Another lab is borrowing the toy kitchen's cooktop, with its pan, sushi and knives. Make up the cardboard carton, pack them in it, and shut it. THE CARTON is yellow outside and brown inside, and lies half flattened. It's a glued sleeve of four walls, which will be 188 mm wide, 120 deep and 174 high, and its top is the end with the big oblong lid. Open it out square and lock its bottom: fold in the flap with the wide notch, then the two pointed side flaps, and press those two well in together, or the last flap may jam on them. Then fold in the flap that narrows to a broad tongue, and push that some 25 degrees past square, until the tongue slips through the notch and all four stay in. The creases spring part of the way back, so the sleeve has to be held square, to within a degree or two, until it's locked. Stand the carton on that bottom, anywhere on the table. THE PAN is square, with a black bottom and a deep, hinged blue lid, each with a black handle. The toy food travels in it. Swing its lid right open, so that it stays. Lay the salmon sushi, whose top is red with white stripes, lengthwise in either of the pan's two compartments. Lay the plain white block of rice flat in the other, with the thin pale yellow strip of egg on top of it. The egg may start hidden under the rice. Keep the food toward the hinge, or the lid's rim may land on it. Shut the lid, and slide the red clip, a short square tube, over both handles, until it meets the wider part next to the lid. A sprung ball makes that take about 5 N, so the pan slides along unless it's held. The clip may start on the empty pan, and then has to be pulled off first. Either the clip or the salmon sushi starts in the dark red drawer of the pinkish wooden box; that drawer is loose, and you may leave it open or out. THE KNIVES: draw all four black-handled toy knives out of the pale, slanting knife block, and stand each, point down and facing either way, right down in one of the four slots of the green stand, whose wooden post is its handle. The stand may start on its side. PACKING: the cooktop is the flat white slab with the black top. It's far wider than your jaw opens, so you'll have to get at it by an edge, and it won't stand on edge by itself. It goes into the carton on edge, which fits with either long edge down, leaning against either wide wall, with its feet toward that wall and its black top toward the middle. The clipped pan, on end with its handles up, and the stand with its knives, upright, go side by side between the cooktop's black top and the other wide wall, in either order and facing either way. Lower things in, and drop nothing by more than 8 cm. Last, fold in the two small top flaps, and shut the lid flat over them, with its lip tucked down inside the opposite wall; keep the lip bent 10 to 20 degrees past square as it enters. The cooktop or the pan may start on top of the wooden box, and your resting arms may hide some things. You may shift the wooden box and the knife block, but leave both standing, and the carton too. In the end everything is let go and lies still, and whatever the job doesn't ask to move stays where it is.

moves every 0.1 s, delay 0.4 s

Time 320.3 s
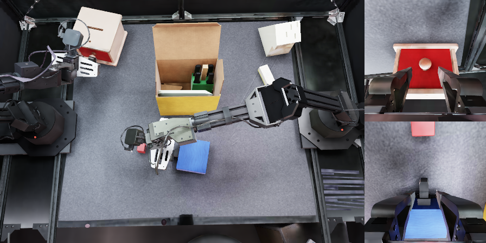C573 R487745298509600499483501401034 L417732382514576564403499523043

R501503500
R502503500500500499466
R502504501500500499466
R502502500500500499479
R502502500500500499485
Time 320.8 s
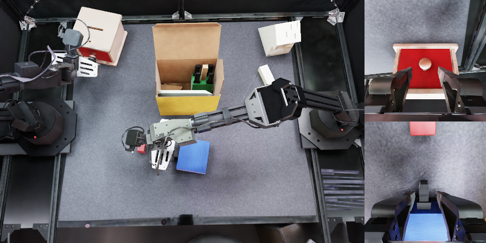C573 R487747298509600499483501401034 L417732382514576564403499523043

R501502501500500500485
R502502501500500499485
hold
R501501500
R502502500
R501503499
R501502500
hold
R501502500
hold
R502492500502500507490
R503484501504500515490
R503476499505500521490
R503470497505499524490
R503466495504499526490
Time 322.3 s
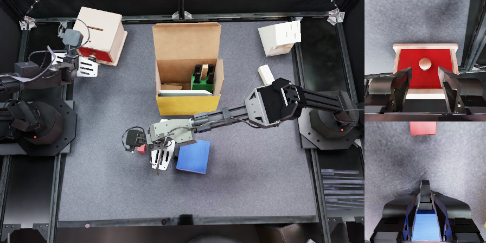C573 R488747298508600499483501401016 L417732382514576564403499523043

R504466493504499526490
R506466493505498526490
R508468492505498525490
R510471492505498525490
R512472491505498525490
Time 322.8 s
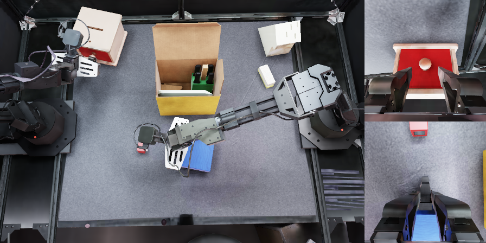C573 R490741299481598505482502402016 L417732382514576564403499523043

R513474490505497525490
R515476489505496524490
R516477489505495524490
R516478489506495524490
R518480489507495524490
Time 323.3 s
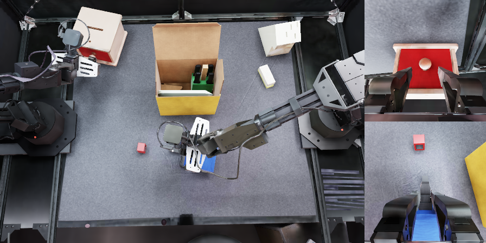C573 R495731298448584512480502402016 L417732382514576564403499523043

R519482488507495524490
R520485488508495523490
R521486489508495523490
R522488489508496523490
R523491489507496523490
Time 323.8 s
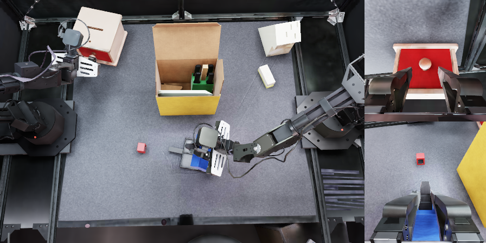C573 R502723297422560517479499402016 L417732382514576564403499523043

R522494490507497523490
R523496490507497523490
R516499492505498515490
R515501492504498513490
R515502494503498513490
